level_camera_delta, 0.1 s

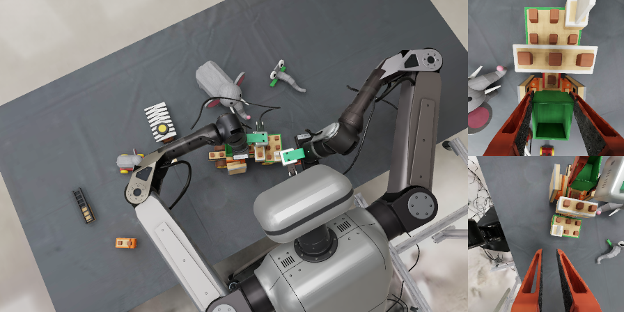R 186 1052 215, -33 94 -1, -23 -7 97, 21. L 24 1127 268, 17 98 2, 9 0 -100, 52. Camera 1281, 0 98 21, 100 0 0

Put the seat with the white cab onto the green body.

R500500500500500500499 L501502499500500500488
